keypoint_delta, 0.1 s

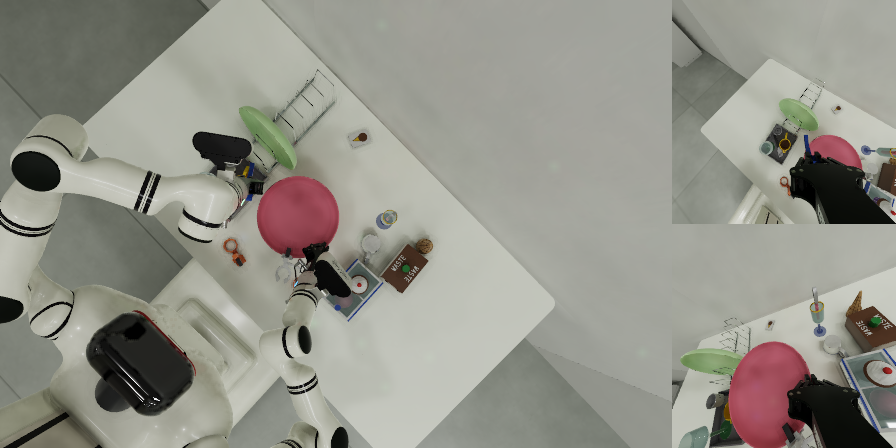R -14 1233 32, 19 81 56, 60 35 -72, 4. L -170 1054 165, 3 96 29, 99 2 -15, 11. Camera 1354, 1 100 7, 100 -1 0

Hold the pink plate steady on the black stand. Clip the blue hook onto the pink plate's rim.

R500500500503502497497499503 L526502498503500495526502496
